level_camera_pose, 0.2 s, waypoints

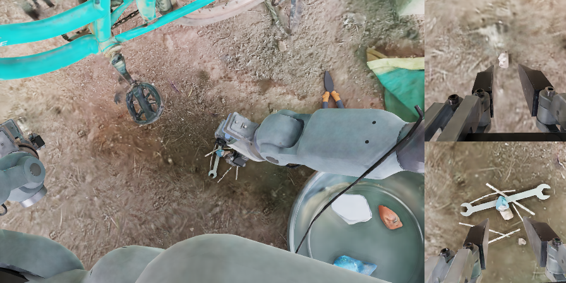R 44 1109 256, -29 95 14, 43 0 90, 38. L -473 1131 293, -31 82 48, 84 0 54, 24. Camera 1192, 0 97 24, 100 0 0
R511777314471595514543500590038 L382783323469582548584500554024

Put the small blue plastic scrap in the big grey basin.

R511777314471595514542500591037 L382781323469582548584500554025
